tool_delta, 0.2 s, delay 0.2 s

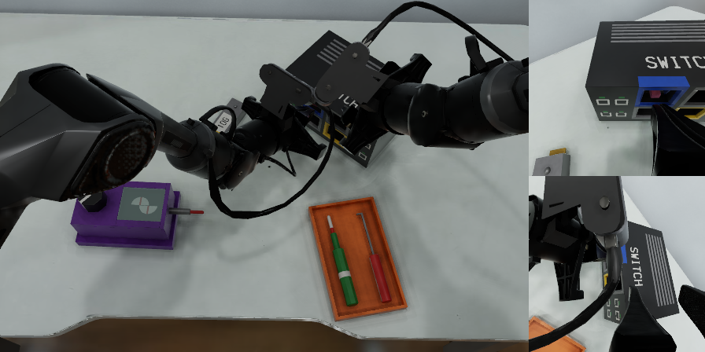R 140 541 418, -18 71 68, 63 -45 63, 47. L 73 644 462, 55 50 66, 77 0 -64, 0. Camera 707, 1 88 48, 100 -1 0

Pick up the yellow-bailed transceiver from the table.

R500500500500500500501 L489498485499500500500
